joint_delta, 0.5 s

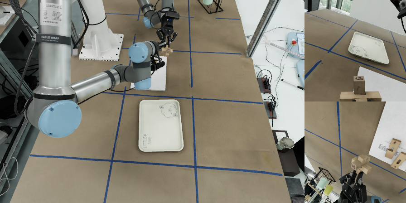R joints 41 -93 109 -8 117 160, 384 -257 248, 23 80 -56, -88 -7 -47, 46. L joints -29 -139 -59 -180 -114 -28, 433 -111 133, 3 -87 -49, -94 -19 28, 20. Camera 409 -1138 998, -4 57 -82, 100 6 0

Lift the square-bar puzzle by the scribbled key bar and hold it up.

R465592446446483713501 L482503522417449786480
